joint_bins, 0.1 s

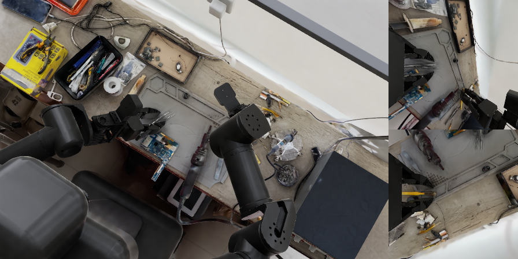R joints -46 -34 68 -85 -4 67 48, 451 -221 19, 3 6 -100, 89 -46 0, 28. L joints 8 18 -30 -111 21 46 4, 358 6 21, 53 -46 -71, -50 -85 18, 29. Camera 219 -201 1363, 12 7 -99, 50 -87 0

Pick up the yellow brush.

128 128 128 129 128 128 128 9 128 128 128 128 128 129 128 0
